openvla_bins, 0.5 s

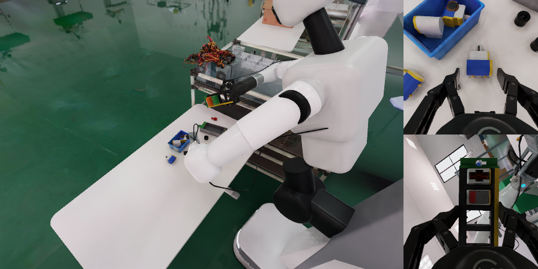R 94 -181 1014, -79 45 -41, 33 89 31, 64. L -51 107 1236, -10 8 99, 99 -11 10, 64. Camera 997, 0 -70 -71

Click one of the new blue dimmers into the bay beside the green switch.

128 128 128 128 128 128 127 128 135 140 128 128 128 170
